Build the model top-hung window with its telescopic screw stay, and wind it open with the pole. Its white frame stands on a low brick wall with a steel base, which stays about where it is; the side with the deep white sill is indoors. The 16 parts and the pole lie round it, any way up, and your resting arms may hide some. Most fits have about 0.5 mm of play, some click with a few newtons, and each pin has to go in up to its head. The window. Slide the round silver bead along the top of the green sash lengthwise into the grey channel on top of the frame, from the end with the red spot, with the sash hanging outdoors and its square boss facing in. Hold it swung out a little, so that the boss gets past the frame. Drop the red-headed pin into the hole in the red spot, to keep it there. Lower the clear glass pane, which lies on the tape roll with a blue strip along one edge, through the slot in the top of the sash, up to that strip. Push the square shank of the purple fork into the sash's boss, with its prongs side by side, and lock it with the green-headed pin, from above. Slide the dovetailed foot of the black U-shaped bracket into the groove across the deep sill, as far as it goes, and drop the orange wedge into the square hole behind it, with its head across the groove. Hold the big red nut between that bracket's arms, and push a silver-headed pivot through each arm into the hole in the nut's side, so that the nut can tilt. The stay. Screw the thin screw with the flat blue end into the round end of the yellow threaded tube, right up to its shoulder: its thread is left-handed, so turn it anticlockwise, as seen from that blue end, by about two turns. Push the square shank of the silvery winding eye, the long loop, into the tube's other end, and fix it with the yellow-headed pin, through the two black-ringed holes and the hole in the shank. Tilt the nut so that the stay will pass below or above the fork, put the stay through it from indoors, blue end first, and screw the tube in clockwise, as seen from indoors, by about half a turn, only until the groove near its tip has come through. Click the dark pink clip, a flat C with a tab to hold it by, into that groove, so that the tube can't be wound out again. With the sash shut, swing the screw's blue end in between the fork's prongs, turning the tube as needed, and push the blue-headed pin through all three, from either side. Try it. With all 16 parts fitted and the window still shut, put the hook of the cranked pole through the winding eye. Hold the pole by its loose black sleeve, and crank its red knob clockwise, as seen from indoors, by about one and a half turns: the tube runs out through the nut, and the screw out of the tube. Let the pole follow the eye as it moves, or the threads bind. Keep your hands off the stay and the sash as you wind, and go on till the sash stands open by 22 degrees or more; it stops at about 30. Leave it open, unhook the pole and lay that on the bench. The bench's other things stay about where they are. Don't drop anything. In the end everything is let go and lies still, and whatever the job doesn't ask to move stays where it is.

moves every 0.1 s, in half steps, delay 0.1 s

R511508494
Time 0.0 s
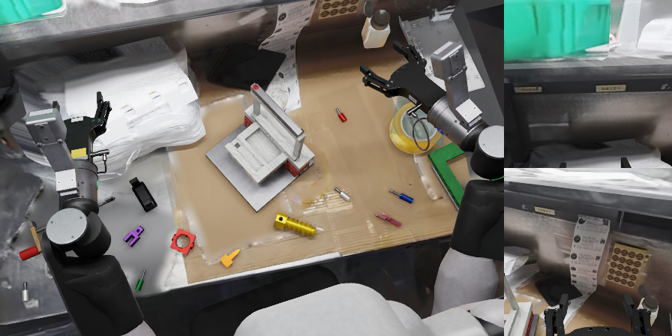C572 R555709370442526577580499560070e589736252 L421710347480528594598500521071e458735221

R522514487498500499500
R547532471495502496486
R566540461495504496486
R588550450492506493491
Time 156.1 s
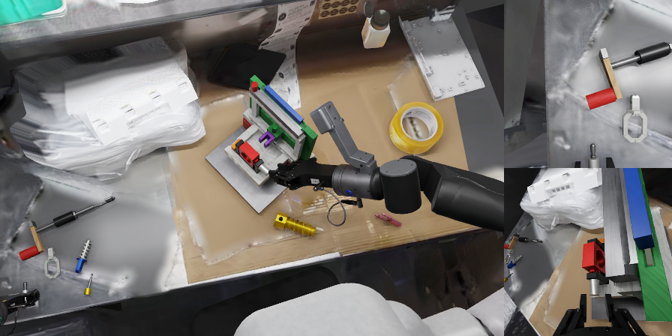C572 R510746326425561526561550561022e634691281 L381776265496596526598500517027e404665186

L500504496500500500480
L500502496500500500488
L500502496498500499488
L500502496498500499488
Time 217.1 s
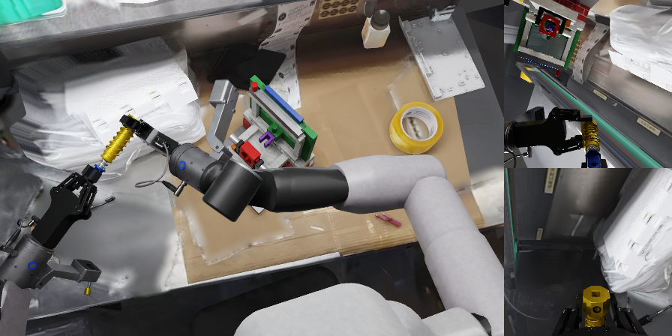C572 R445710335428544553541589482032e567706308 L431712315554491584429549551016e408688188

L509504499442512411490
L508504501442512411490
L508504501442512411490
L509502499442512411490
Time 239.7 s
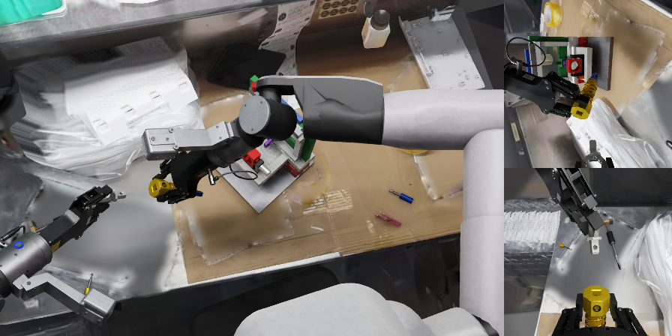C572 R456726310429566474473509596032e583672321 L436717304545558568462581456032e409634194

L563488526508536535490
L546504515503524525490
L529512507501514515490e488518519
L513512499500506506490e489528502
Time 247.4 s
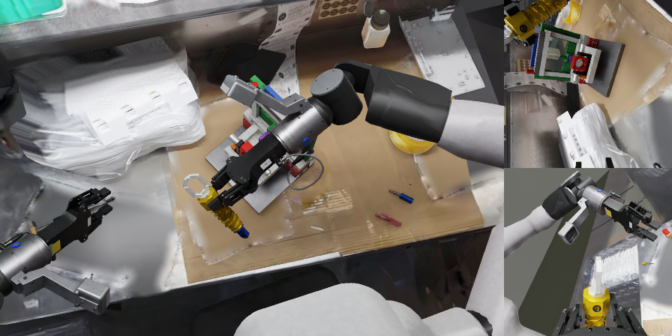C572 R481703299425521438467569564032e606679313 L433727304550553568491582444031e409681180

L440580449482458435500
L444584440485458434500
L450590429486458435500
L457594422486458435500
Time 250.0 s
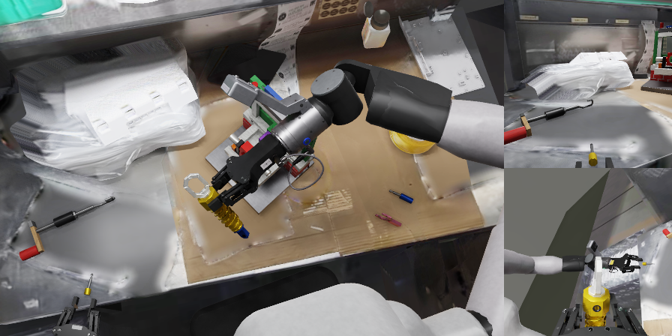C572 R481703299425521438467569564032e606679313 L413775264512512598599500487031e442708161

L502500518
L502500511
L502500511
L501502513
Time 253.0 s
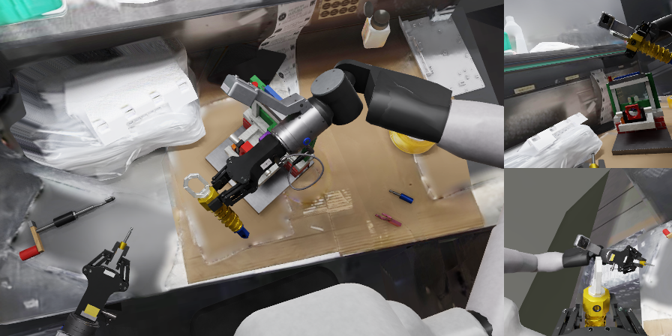C572 R481703299425521438467569564032e606679313 L441740289544488589588526460011e438710166

L586398520530526522490e502516516
L584396515533524526490
L585396507532524527490
L584398500532524527490
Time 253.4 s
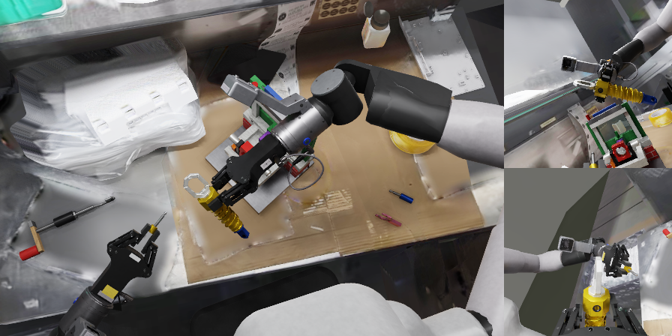C572 R481703299425521438467569564032e606679313 L458721292562480575573549452011e438712169

L566418495527520523490
L549438495523514519490
L529462496514508514490e505512508
L519476496508504507490e509510504
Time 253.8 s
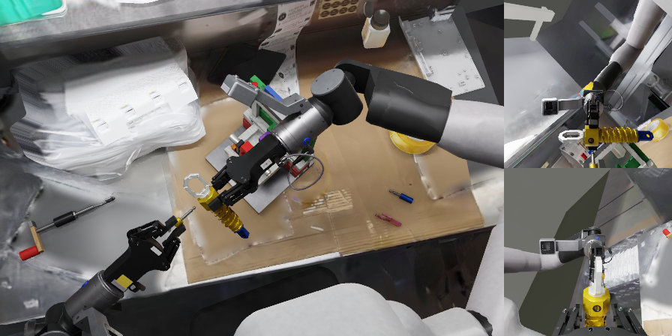C572 R481703299425521438467569564032e606679313 L471707292574479563559567454011e436714172

L506488500
L502494501
hold
hold
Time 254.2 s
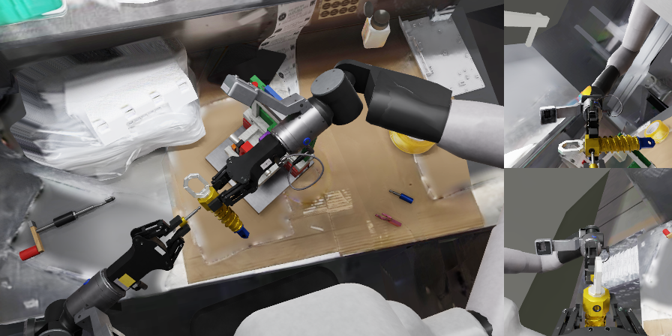C572 R481703299425521438467569564032e606679313 L472705291575479562557569455011e437715172

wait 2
L501500503
L503500503
L505500504
L507498505
L507498505
L506498502
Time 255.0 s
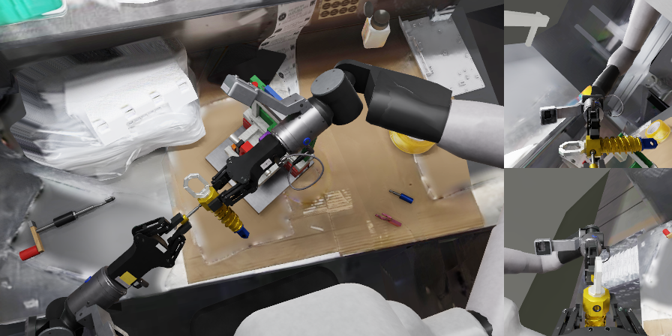C572 R481703299425521438467569564032e606679313 L473704292575479562557569455011e437715173

Le511510504
L502500501e512510502
hold
hold
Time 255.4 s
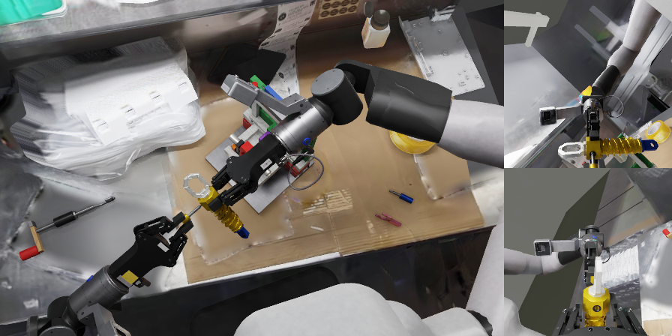C572 R481703299425521438467569564032e606679313 L474704293575479562557569455011e439717173

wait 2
L503500503
L505498504
L508498507
L512496509
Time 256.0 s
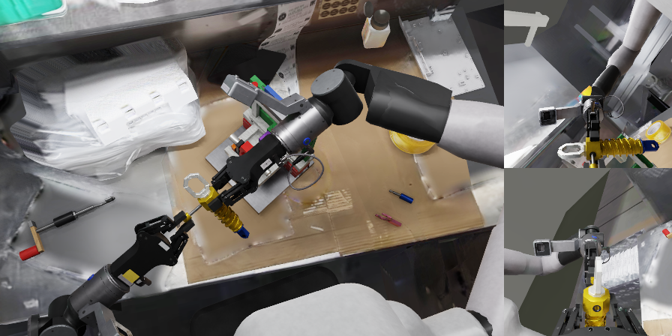C572 R481703299425521438467569564032e606679313 L474704293575479562557569455011e439717174

L512496509
L512496509501498498490
L512496509
L512496509
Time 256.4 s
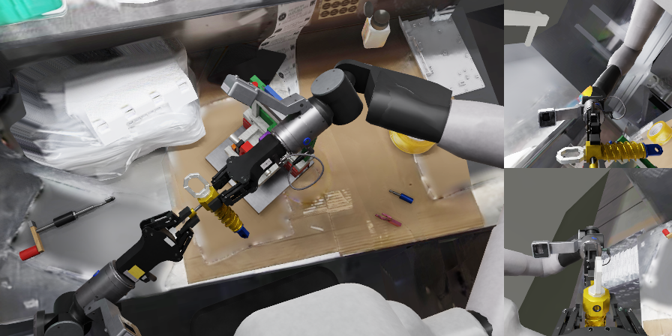C572 R481703299425521438467569564032e606679313 L476704295575478562557569455011e440719175

L511496511
L513496511
L510496508
L508498507500498500490
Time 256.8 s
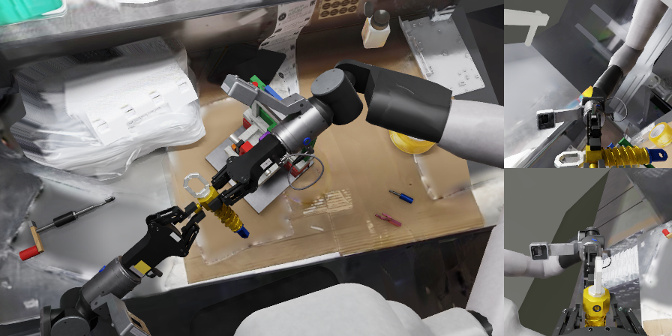C572 R481703299425521438467569564032e606679313 L478703297575478563557569456011e441720176

L507498505
L505498504
L504498501
R500500496 L504498501
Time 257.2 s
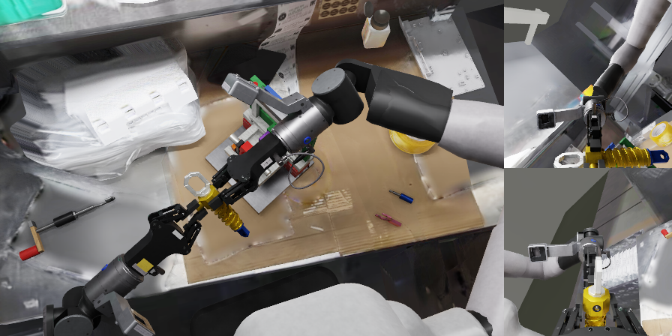C572 R481703300424521438467569564032e606679313 L479703298574478564558569456011e442721177

R500500496 L504498500
R498500495 L504498500
R498500495 L504498500
R498500495 L504498500
R498500495 L504498500
R498500495 L504498500
R500500496 L504498500
R500500496 L504498500
R498500495 L504498500
R498500495 L504498500
R498500495 L504498500
R500500494 L504498500
R500500494 L504498500
R498500495 L506496500
R498500495 L506496502
R498500493 L508496501
R498500493 L508496501
R498500493 L506496500
R499500491 L507496498
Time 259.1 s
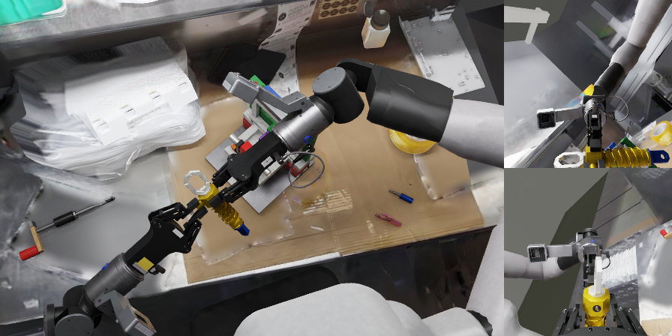C572 R482703300424521438467569564032e606679313 L479703298574479564558569456011e442721177

R499500491 L507498498
R499500491 L507498498
R499500491 L507498498
R499500491 L507496498
R499500491 L507496498
R499500491 L507498498
R499500491 L507498498
R499500491 L507496498
R499500491 L507496498
R499500491 L507498498
R499500491 L507498498
R499500491 L505498498
R499500491 L505498498
R499500491 L502498494
R499500491 L500498494
R498500493 L500500496
R498502495 L500500496
R500502496 L499500497498500499514
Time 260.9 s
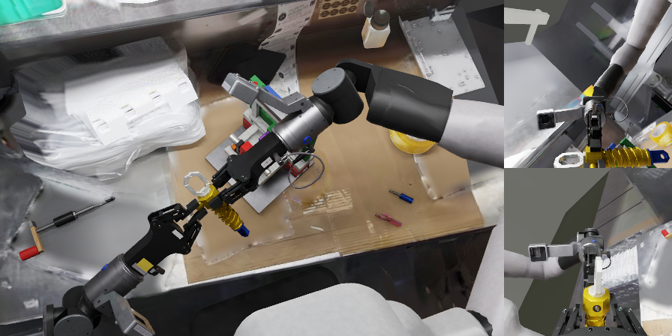C572 R481703300424521438467569564032e606679313 L479703298574478563558569456011e442721177

L501500498498500499510
L503500499500500500508
hold
hold
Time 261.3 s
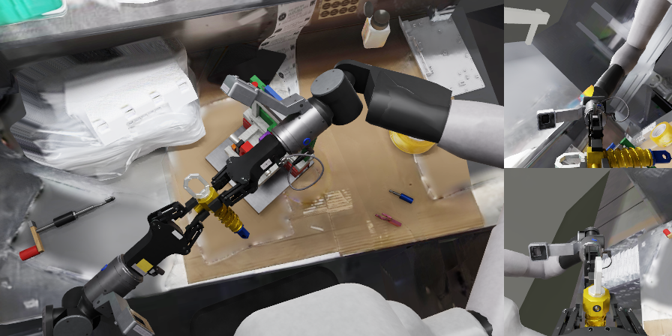C572 R481703299425521437466569564032e606679313 L479702297574478564558569456020e442721176

hold
L494504493
L489504489
L476510480
L466514472
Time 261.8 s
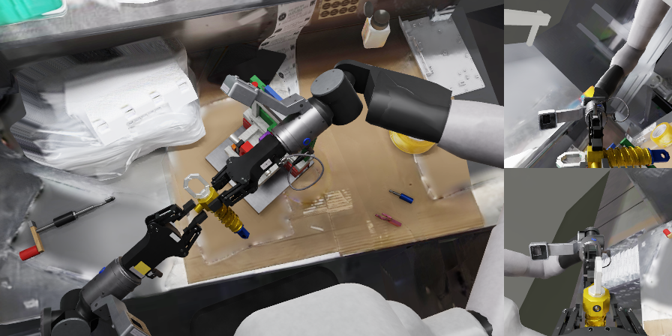C572 R481703299425521437466570564032e606679313 L478702296574477563558569457020e441720175

R504508506503500499490 L475514482
R506518511506500496490 L491508495
R518542503514492486490
R531562492521484478490
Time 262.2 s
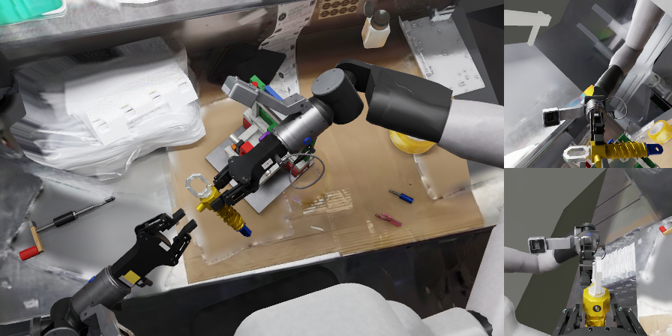C572 R482705300425523438467569565032e606679313 L474704293574478564558569456020e440717173

R540574473531474469490
R548578458537466460490
R541566456539458466490
R530558460540456475490e444474523
